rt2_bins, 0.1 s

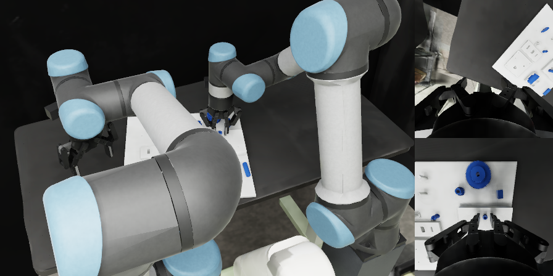R 488 -46 44, -1 1 -100, -33 -94 0, 27. L 341 370 208, 0 0 -100, 34 -94 0, 85. Camera -441 413 974, 67 -30 -68, -41 -91 0

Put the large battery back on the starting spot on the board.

0 128 128 130 128 128 128 174 128 128 128 128 128 128 0
